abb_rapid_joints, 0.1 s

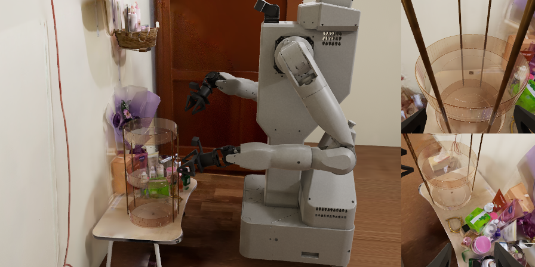R joints -11 -43 31 130 -30 -55 16, 460 -37 674, 47 65 -60, 85 -52 9, 44. L joints -33 8 9 -123 10 18 7, 438 294 536, 95 -7 -30, -7 -100 1, 89. Camera 145 1791 1233, 13 -93 -34, -99 -14 0
T_ROB_R: MoveAbsJ [-11.3,-43.2,31.1,130.2,-29.7,-54.7,15.8], vmax, fine, tool0;
T_ROB_R: g_MoveTo 43.7;
T_ROB_L: MoveAbsJ [-33.2,8.5,8.9,-122.6,10.1,17.9,7.0], vmax, fine, tool0;
T_ROB_L: g_MoveTo 89.0;

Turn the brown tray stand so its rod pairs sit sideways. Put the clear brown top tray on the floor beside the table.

T_ROB_R: MoveAbsJ [-34.2,-48.5,49.0,125.9,-38.6,-54.6,20.0], vmax, fine, tool0;
T_ROB_R: g_MoveTo 45.2;
T_ROB_L: g_MoveTo 88.9;
